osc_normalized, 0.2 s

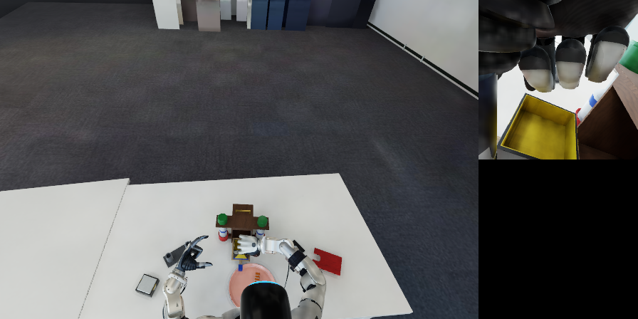R 315 7 105, 29 -3 -96, -9 -100 1, 63, tips -20 -57 127, -19 -138 124, -1 -82 78, 13 -84 73, 29 -89 66. L 246 146 260, 15 -96 24, 96 20 20, 74, tips 12 42 135, 11 137 134, 20 80 82, 32 83 75, 44 86 63. Camera -127 66 1125, 68 -3 -73, -1 -100 3

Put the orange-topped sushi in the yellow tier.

[-0.133, -0.126, -0.082, 0.025, 0.087, -0.069, -0.08, 0.020, -0.055, 0.000, 0.017, 0.055, 0.007, 0.000, 0.000, 0.000, 0.000, 0.000, 0.000, 0.000, 0.000, 0.000, 0.000, 0.000, 0.000, 0.000, 0.000, 0.000, -0.79, 0.000, 0.000, 0.000, 0.000, 0.000, 0.000, 0.000, 0.000, 0.000, 0.000, 0.000, 0.000, 0.000, 0.000, 0.000]
